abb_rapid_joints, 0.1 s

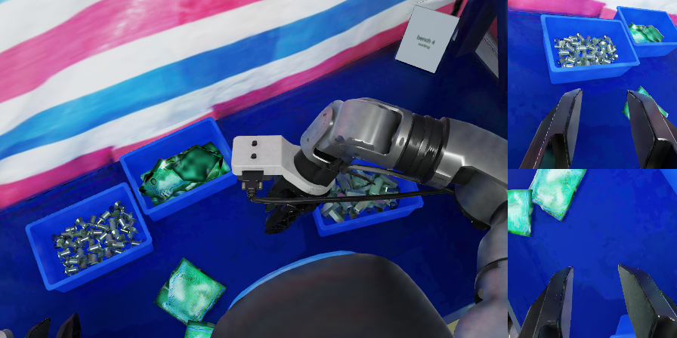R joints -65 -46 48 -1 53 69 39, 251 -54 94, -11 52 -85, 85 -39 -35, 33. L joints 22 42 43 -37 -65 57 -16, 215 220 128, 77 -40 -50, -24 -90 35, 34. Camera 57 49 768, 36 -15 -92, -38 -92 0
T_ROB_R: MoveAbsJ [-65.0,-46.1,48.2,-1.1,53.2,68.7,39.4], vmax, fine, tool0;
T_ROB_R: g_MoveTo 32.6;
T_ROB_L: MoveAbsJ [22.0,42.0,42.6,-37.0,-65.5,56.8,-16.5], vmax, fine, tool0;
T_ROB_L: g_MoveTo 33.8;

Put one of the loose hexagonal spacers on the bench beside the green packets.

T_ROB_R: MoveAbsJ [-70.7,-55.8,63.5,-2.5,36.5,49.3,59.3], vmax, fine, tool0;
T_ROB_R: g_MoveTo 34.2;
T_ROB_L: g_MoveTo 34.4;
